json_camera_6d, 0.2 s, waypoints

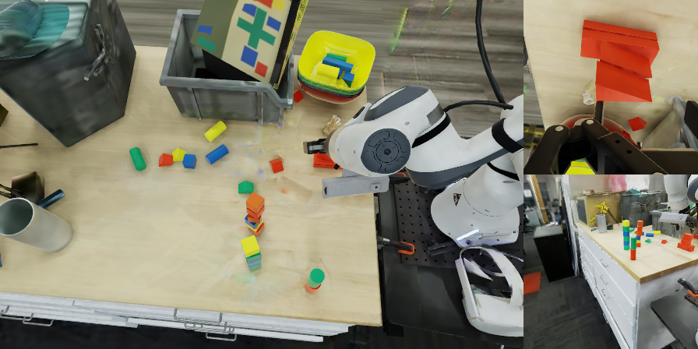R 165 -75 842, -5 -11 99, -99 9 -4, 77. Camera 824, 0 -46 -89
{"arm": {"position": [0.165, -0.075, 0.842], "rotation": [0.089, 0.989, 0.116, -0.995, 0.094, -0.043], "gripper": 0.077}}

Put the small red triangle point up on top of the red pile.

{"arm": {"position": [0.141, -0.080, 0.817], "rotation": [0.154, 0.988, -0.001, -0.987, 0.154, -0.037], "gripper": 0.051}}
